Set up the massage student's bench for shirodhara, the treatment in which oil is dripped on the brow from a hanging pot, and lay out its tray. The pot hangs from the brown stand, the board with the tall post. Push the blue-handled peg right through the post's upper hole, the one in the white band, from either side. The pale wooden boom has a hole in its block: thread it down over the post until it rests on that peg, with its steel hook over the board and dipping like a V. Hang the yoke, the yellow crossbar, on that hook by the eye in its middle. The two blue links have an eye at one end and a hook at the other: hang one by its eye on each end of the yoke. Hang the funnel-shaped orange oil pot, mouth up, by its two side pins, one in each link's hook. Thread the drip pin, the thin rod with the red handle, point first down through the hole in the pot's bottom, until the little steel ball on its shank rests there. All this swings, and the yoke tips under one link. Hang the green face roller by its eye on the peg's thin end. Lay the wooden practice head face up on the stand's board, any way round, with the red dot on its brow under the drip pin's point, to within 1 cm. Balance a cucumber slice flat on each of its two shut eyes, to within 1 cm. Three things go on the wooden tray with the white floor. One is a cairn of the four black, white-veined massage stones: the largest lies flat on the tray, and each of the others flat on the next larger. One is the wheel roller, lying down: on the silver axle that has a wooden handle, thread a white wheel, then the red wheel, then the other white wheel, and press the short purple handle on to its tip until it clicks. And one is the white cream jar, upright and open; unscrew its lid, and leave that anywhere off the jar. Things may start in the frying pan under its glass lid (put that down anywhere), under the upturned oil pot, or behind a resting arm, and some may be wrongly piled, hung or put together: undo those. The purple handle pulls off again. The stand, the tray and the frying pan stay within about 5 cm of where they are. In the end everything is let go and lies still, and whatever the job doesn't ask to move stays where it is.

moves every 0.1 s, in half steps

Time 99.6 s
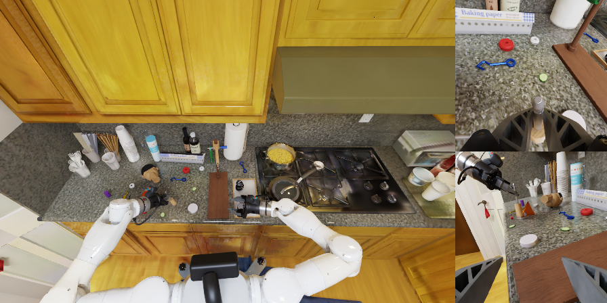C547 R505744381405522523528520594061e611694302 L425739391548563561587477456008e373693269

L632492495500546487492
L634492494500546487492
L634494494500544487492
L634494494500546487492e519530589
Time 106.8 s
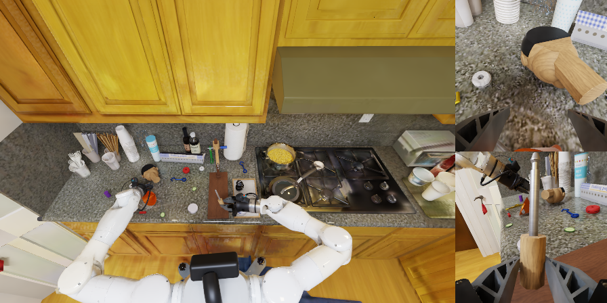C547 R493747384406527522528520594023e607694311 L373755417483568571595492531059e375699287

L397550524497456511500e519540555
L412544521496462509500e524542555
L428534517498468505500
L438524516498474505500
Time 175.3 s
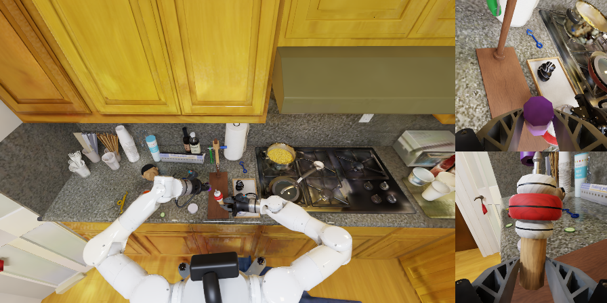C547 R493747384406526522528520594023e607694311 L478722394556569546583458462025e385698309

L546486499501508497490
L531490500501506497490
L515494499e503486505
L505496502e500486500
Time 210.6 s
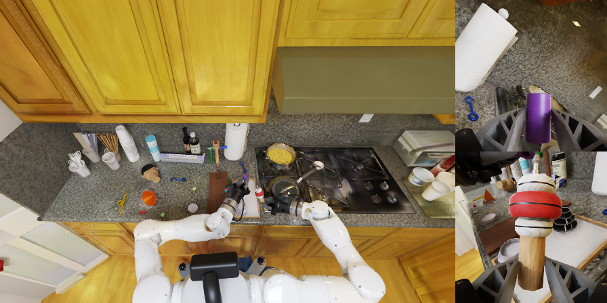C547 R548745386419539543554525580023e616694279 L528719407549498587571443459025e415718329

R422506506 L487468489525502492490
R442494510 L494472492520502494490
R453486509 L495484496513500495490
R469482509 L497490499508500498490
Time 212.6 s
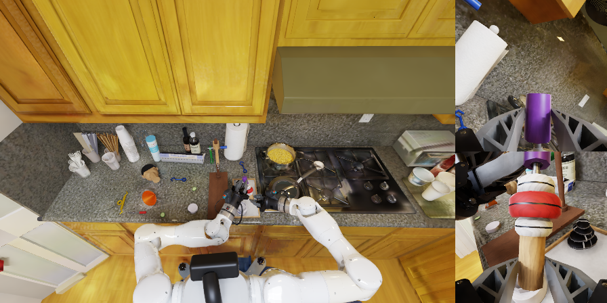C547 R535742389418539542554526580023e616692284 L528719403549484586569446451025e414723327

L507514492
L507514492
L507514492
L508516489
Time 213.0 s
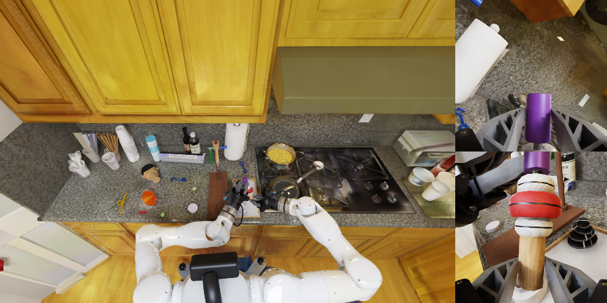C547 R535743389418539542554526580023e616692284 L528720402549484586569446451025e415724326

L507512492
L506510495
L504504498
L504504498
L503502496
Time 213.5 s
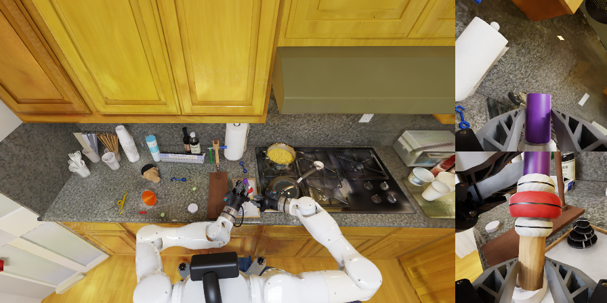C547 R535743389418539542554526580023e616692284 L529721401549484586569446451025e415725326

L503502496
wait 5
L500500500
hold
hold
hold
L501504497
L503506496
L504510494
L505512493
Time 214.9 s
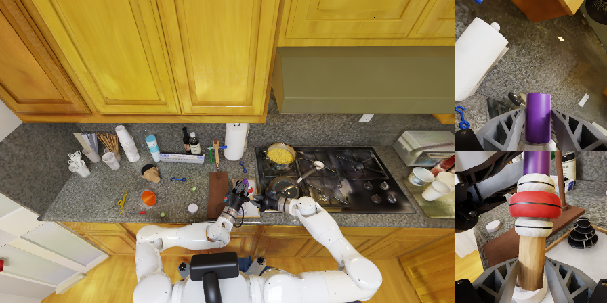C547 R535743389418539542554526580023e616692284 L529722401549484586568446451025e415725326

L507514492
L507516492
L509518491
R502496504 L510518488
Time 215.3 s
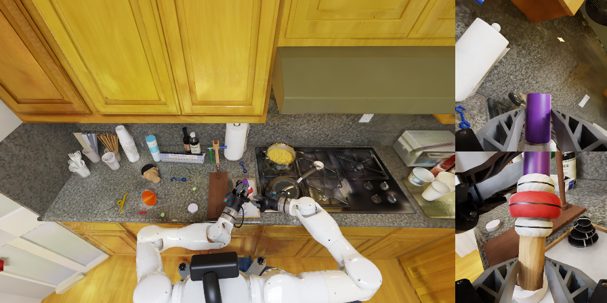C547 R535743389418540541554526580023e616692284 L529722401548483586569446451025e416726326

R502496504 L509516491
R500494504 L509516491
R500494504 L509514491
R500494504 L509514491
R500494504 L509514491
R500494504 L509514491
R500494504 L509514491
R500494504 L509514491
R500494504 L508510494
R500494504 L505506497
R500494504 L504504498
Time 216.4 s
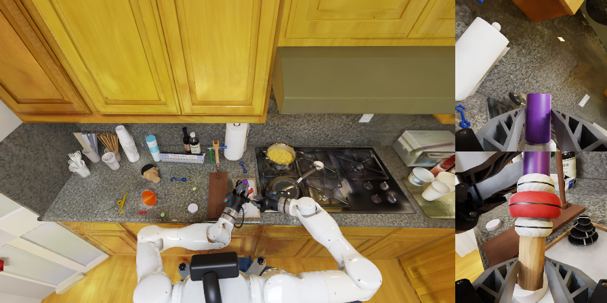C547 R535743388418540541554526580023e616692284 L529722401548484586569446451025e416726326

R500492504 L502500499
R500492504 L501496502
R500492504 L500492504
R499494503 L498492505
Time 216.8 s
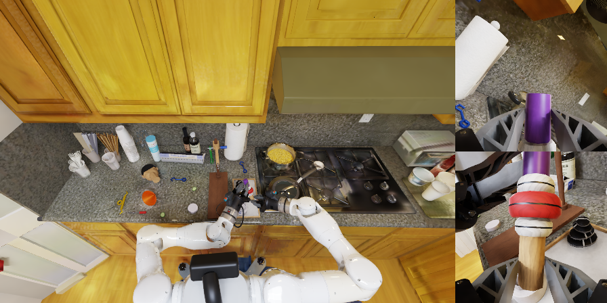C547 R535743389418540542554526580023e616692284 L529722401549485586568446451025e415725326

R499496503 L496490505
L496490505
L495490507
L495492507
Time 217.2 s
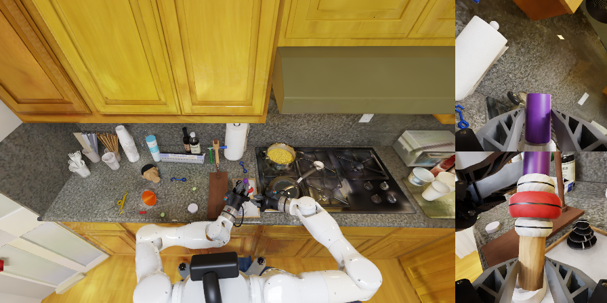C547 R535742389418539542554526580023e616692284 L529721401550485586568446451025e415724327

L494494505
L494496505
L496496505
L496494505
L496494505
L496496505
L496494505
L496494505
L496494505
L496494505
L496494505
L496494505
L496496505
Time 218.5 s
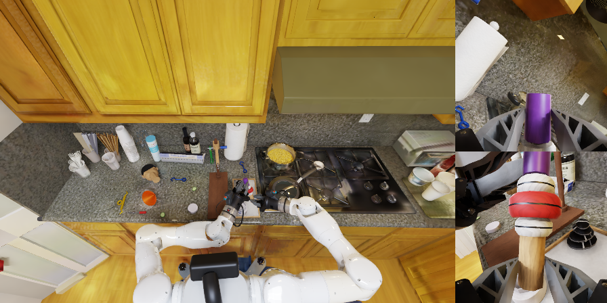C547 R535742389418539542554526580023e615692284 L529721402550485586568446451025e415724327

L497498504
L496498502
L496498502
L496498502
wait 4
L499498503
L502496504
L502496504
L502494504
L502494504
L502496504
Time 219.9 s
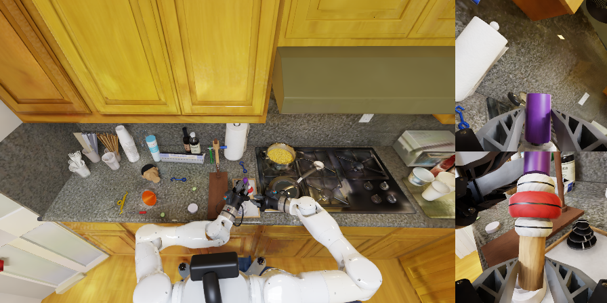C547 R535742389418539542554526580023e615692284 L529720402550485586568446451025e415724327

L501496502
L501496502
L501496502
L501496502
L501496502
L501496502
L502500499
L502506495
L504508494
L506516490
L509520486
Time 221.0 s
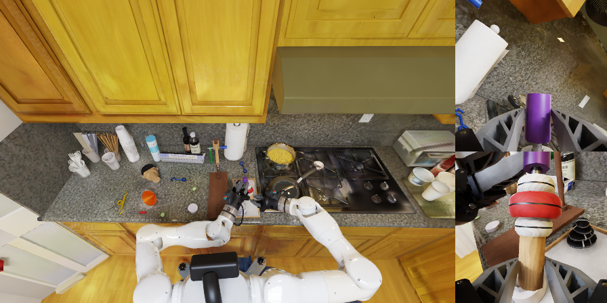C547 R535743389418539542554526580023e615692284 L528720402548483586569446451025e415724327

L511522486
L510520488
R498496501 L510518488
R498496501 L507512492
R499496503 L504506495
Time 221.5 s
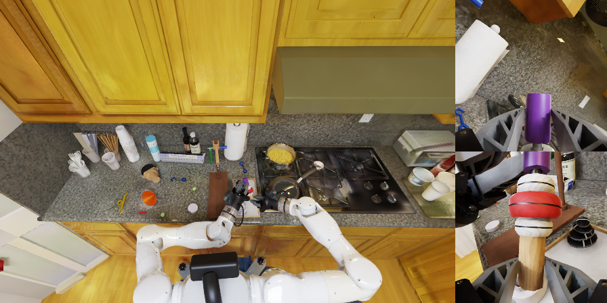C547 R535743389418540542554526580023e616692284 L529720402548483586569446451025e415725327

R501496502 L506506495496502502527
R500496500 L506506495498502501527
L505508493498502501523
L505508493498502501505
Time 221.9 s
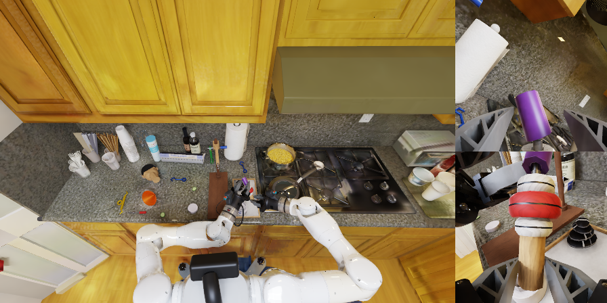C547 R535743389418539542554526580023e616692284 L529720402548484586569446451051e415724327

L505508493
L505508493
L505508493
L506508495
L506508495
L504508495
L504508495
L504508495
L504508495
L504508495
L504506495
L503504496
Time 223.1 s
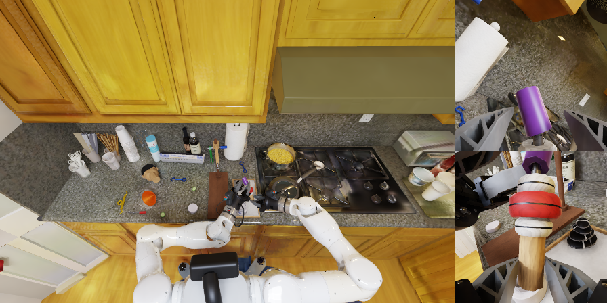C547 R535742389418539542554526580023e616692284 L529721402549485586569446451051e415724327

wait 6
L499498503
L496494506
L496490509
L492488511
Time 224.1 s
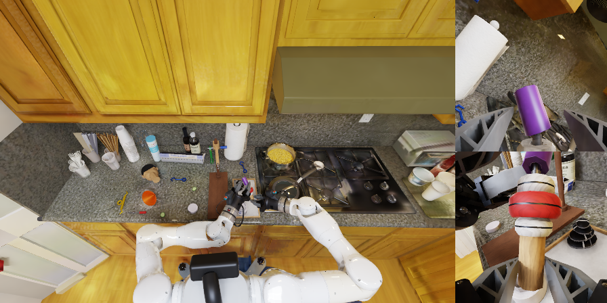C547 R535742389418539542554526580023e616692284 L529721402550485586568446451051e415724327

L493490508502498499460
L495494507502498499460
L496496505500500500462
L497494504500500500475
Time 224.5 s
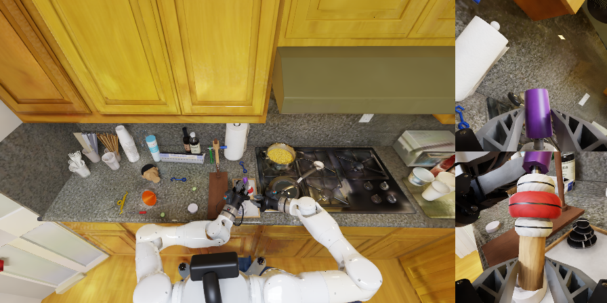C547 R535742389418539542554526580023e616692284 L529720402549485586568446451025e415724327

L497494504502500499475
L497494504502498499475
L496496502
hold
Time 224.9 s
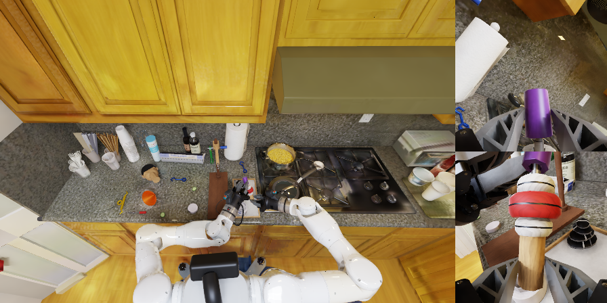C547 R535742389418539542554526580023e616692284 L529720403549485586568446451025e415724327

hold
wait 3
L496490506
L494482510
L491476514
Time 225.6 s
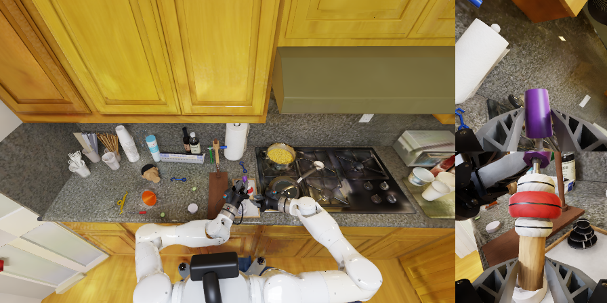C547 R535742389418539542554526580023e616692284 L528718404549485586568445452025e414723327

L491476514
L493480513
L494482510
L495488507
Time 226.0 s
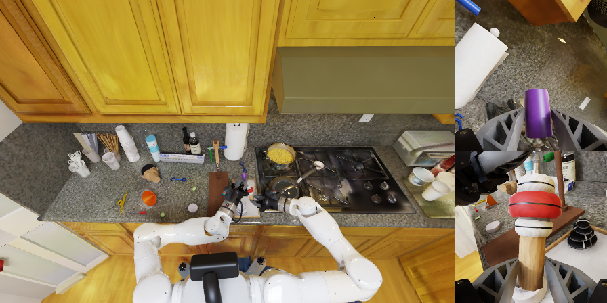C547 R535742389418539542554526580023e616692284 L527715405549485586568445452025e414721327

L497494504
hold
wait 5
L500500500503500501490
L501502497507498501490
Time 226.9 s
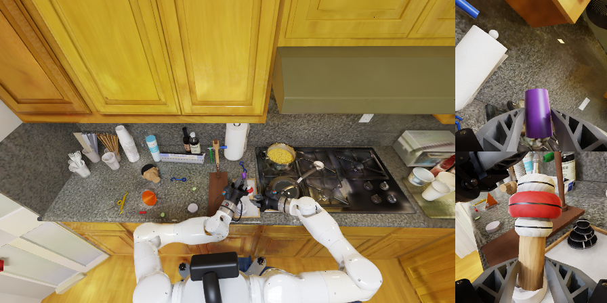C547 R535742389418539542554526580023e616692284 L527714406549484586568446451025e413721327

L500506496509496500490
L504514494506496499490
L506514495506498499490
L506512495509498500490
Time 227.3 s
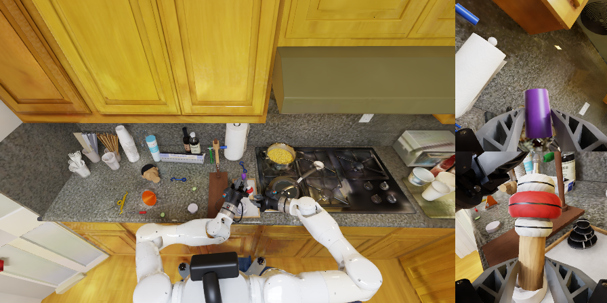C547 R535742389418539542554526580023e616692284 L527715405546477586570449449025e415723327

L504512494509496500490
L504514494507496501490
L505514493
L505516493
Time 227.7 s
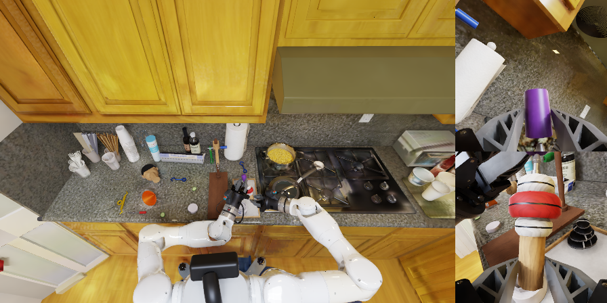C547 R535742389418539542554526580023e616692284 L527716404545473585571452448025e417726327

L507514492e506520490
L507514492e506522490
L507512492
L507512492
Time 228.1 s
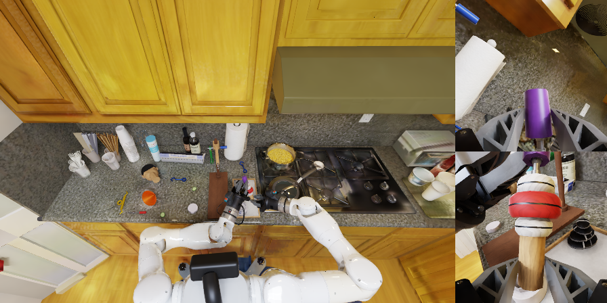C547 R535742389418539542554526580023e616692284 L528719403545473585571452448025e418728326

L507514492
L506516490
L506516490
L507516492
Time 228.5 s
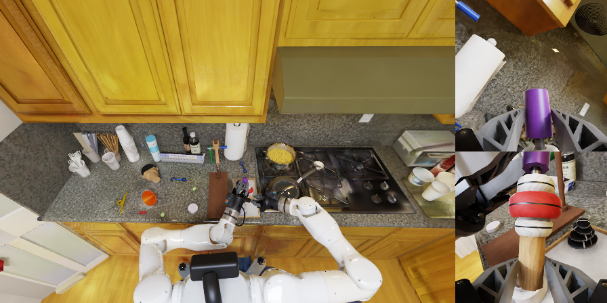C547 R535742389418539542554526580023e616692284 L529720402544473585571452448025e419730325

L509518491e505520488
L508518489e505522488
L505512493
L503504496
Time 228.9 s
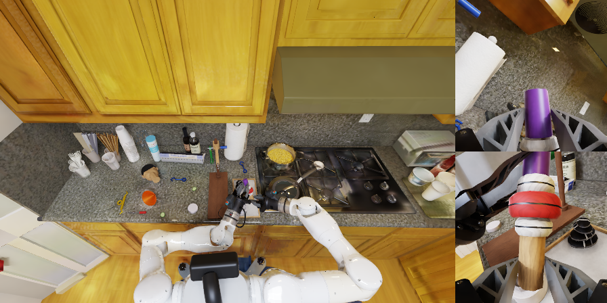C547 R535743389418539542554526580023e616692284 L529722401544473585571452448025e419732324

L503504496
L503504496
L504504498
L504504498
L503504496
L503504496
L504504498
L505508497
L507510496
L507510496
L506510495
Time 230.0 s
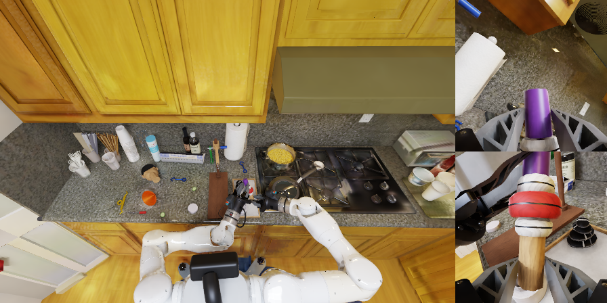C547 R535743389418539542554526580023e616692284 L529722401544473585571452448025e420732324

L506510495
L506510495
L504504498
L503498501
L503500501498502501527
L502500499500502500527
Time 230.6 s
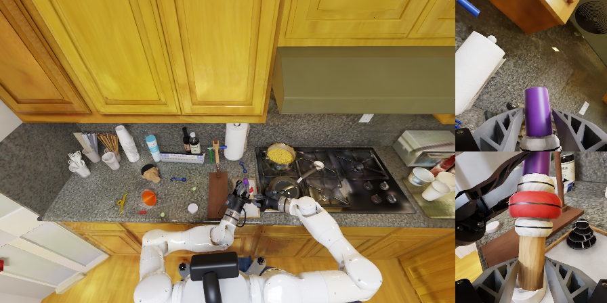C547 R535742389418539542554526580023e616692284 L530722401545473585570452448038e420732324

L500502500500500500522
R499506498 L500502500500500500505
R499506498
R499504498
R501504497
R501504497
R501504497
R501504497
R499504498
R499504498
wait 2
L490506480
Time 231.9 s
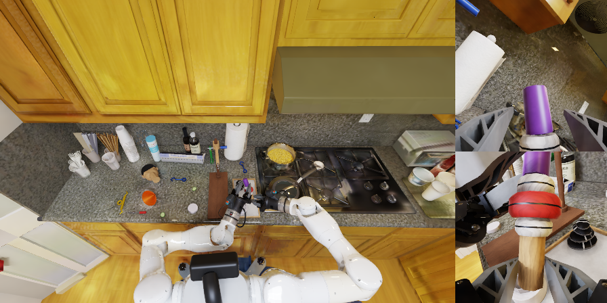C547 R535742389418539542554526580023e616692284 L529722400545473585570452448051e419732323

L480512461
L466520452496498502508
L457522452496498502508
L425524469490498507505e429498453
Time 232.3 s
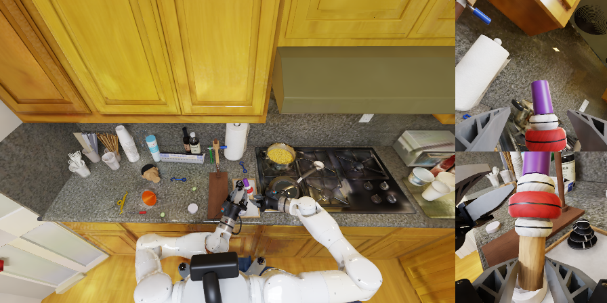C547 R535742389418539542554526580023e616692284 L522726392545475586572453449058e411732318

L397528483485496510500e406480440
L373522493483492511500
L372520492482492514500
L368518492485492514500
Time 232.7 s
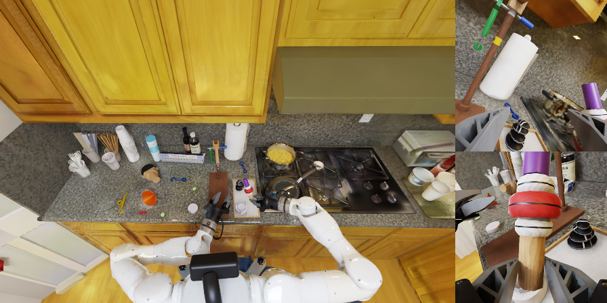C547 R535742389418539542554526580023e616692284 L496733391542491590579454459058e391724304

L370516493485492514500
R503508501490504498490 L368522494483492515500e425426397
R505516502482508496490 L368520494484494513500e439424390
R504516503471514492490 L365522495484492513500
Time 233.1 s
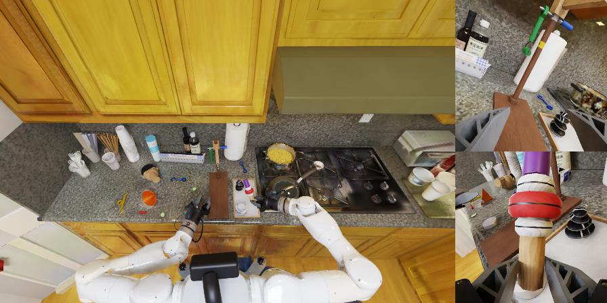C547 R536745389420544542557531576023e615692284 L473738389538505592584457467058e377710287

R504520503463520490490 L365522495483490515500
R504520503461522489490 L367520494483492515500
R505524504458522488490 L366518497486492516500
R505524504456522489490 L362520499486490516500
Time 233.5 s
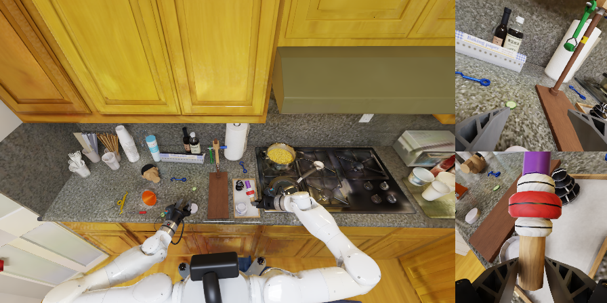C547 R538753388433565535572547550023e615690289 L443744388531522592590463478058e373693266

R505526506456522489490 L362522499483490515500
R505526506458522488490 L360520498483492515500
R505526506460522487490 L358518499484492517500
R505522504465518489490 L356520500484490517500
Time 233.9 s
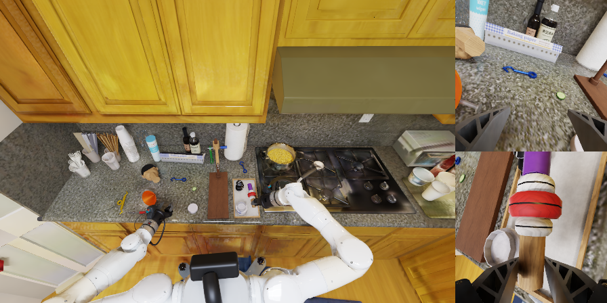C547 R540759388444580523583552522023e611684299 L415750387523537590595471487058e375684255

R505522504468516490490 L360520500486490516500
R505522504473514491490 L358522499486490516500e507474492
R503520505478510493490 L358522499483490515500e504480500
R502524504489506497490 L357526497481490516500
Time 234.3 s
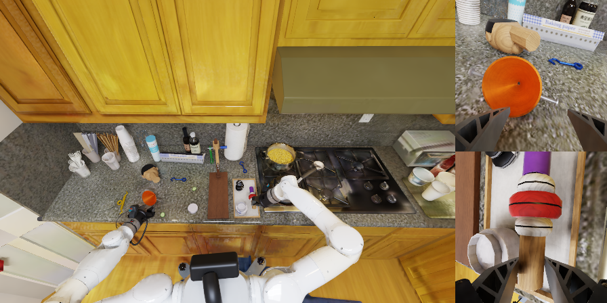C547 R541764389450586513587550505023e607680308 L388756386513550586598481496058e376680253

R500526504 L357522497484490517500
R500524500 L360522498484492517500
R500518500 L364522498483492515500
R501508502 L377518501487492514500
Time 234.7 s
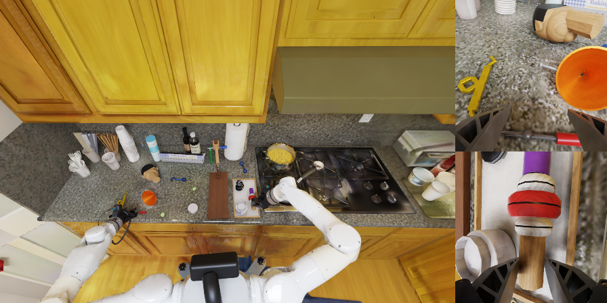C547 R541768389450586513587550504023e607681309 L361761385503561579600492503058e375681255

Re494484505 L390516500488492511500
R501502502500500500515e492480506 L414514499489494510500
R505502502499500498515 L428510501493496508500
R504500503499500498512 L451508501496498505500
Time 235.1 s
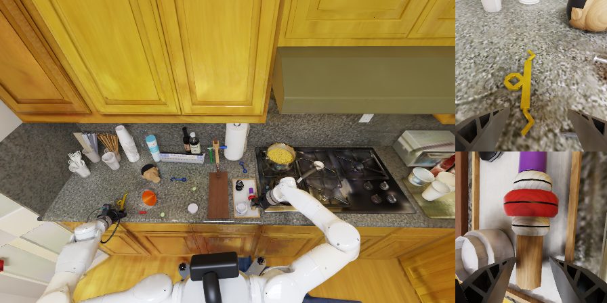C547 R541769388450586512587550504035e606679310 L345764384496566575600498507058e374685259

R500496504 L464504500496496505500
L483500502
L497498504
hold
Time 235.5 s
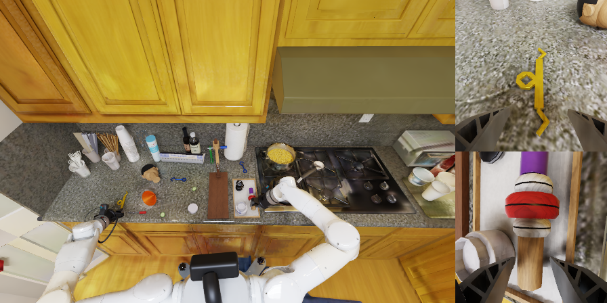C547 R541768389450586512587549504036e606678310 L341765384494568574600500508058e374686261

hold
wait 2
L499514516502500499469
L499526528502498499469
L499522521500498500481
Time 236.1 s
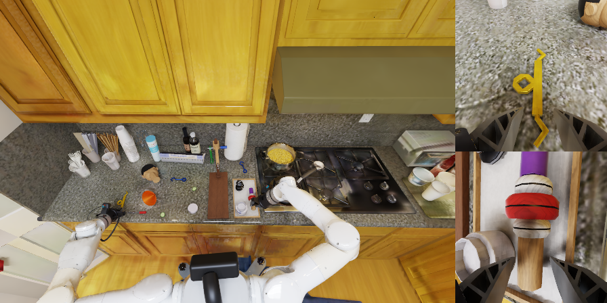C547 R541768389450586512587549504036e606678310 L342768387494567574600499509030e373688263

L497518515
L494518519
L499520521
L497510511
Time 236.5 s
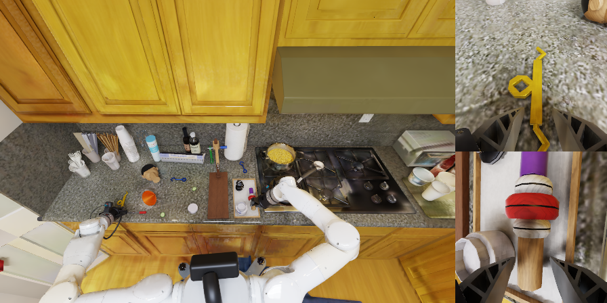C547 R541768389450586512587549504036e606678310 L341771391494567574600500509029e373691267

L495508507
L496508509
L499510512
L498508510
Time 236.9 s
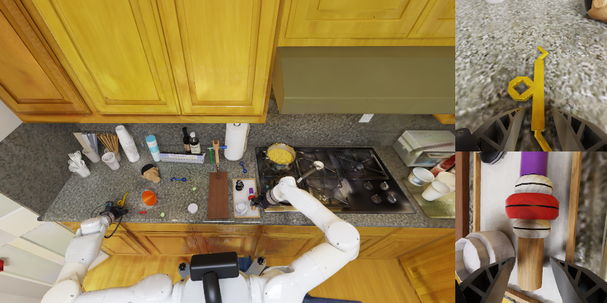C547 R541768389450586512587549504036e606678310 L341773392493567574600500509029e373693268

L498508510
L499508512
L499506507500500500471
L501506502499500498471
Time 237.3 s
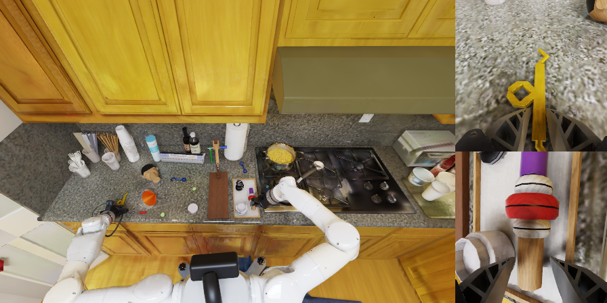C547 R541768389450586512587549504036e606678310 L340773394493566574600500509014e373695270

L502506499499500498484
L501506497499500498488
L501506497500500500488
L501506497500500500488
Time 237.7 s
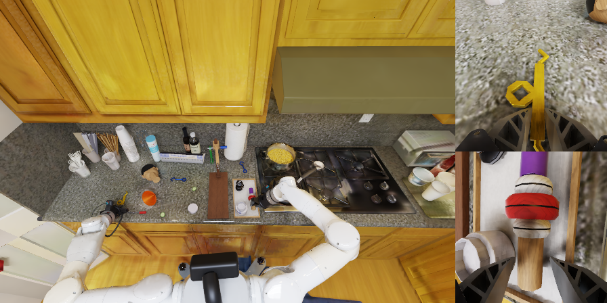C547 R541768389450586512587549504036e606678310 L340773395493566575600500509012e373695270

L501506497
L501506497
L501506497
L503506496
L503506496
L501506497
L501506497
L503506496
L503506496
L501506497
L501506497
L503506496
L503506496
L501506497
L501506497
L503506496
L503506496
L501506497
L501506497
L503506496
L503506496
L501506497
L501506497
L503506496
L503506496
R510482497 L503482496
R521464493 L503460496
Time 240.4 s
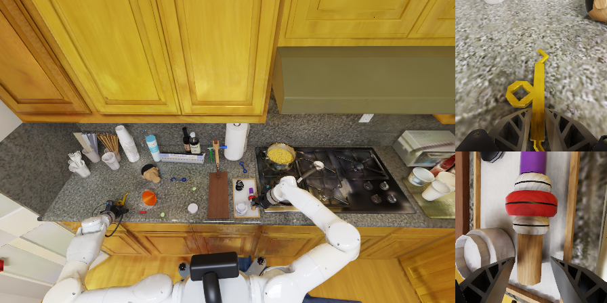C547 R542766388451586511587549504036e606678309 L341772394494567574600499509012e373694269

R526454498 L514436502505504504490
R523454497 L528422506509508509490
R519462497 L570430505516518519490
R513470500 L604440505524524526490
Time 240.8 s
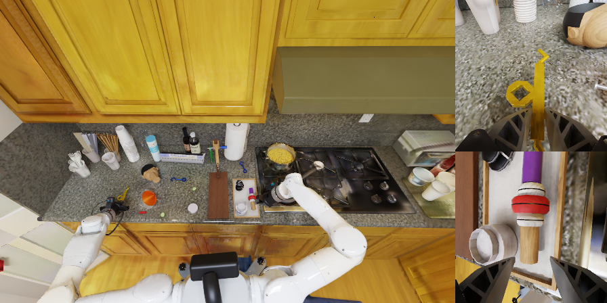C547 R546759387451586512587549504036e608676305 L349758395493559580600509502012e374688263

R507484501 L631456500524530528490
R502492504 L633462497523532531490
L630456498525530530490
L629456497525530527490
